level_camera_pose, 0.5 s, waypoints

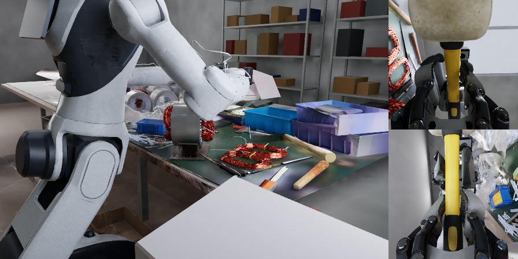R 91 118 1358, -15 0 99, 0 100 0, 22. L 129 118 1398, 87 0 -50, 0 -100 0, 22. Camera 396, 0 24 97, 100 0 0
R523529590485500599500600500022 L532529599587500450500400500022

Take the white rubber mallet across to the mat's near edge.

R523530590485500599500600500000 L532529599587500450500400500056
